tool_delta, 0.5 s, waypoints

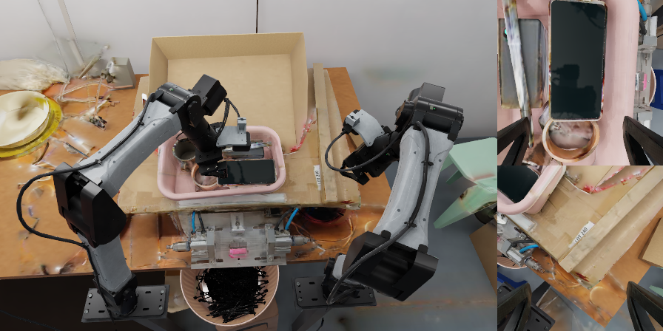R 252 577 419, -28 88 37, 73 -5 68, 89. L -66 641 466, 33 94 9, 9 6 -99, 86. Camera 910, 0 82 57, 100 0 0

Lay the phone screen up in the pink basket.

R500500500500500500500 L491500412500519484502
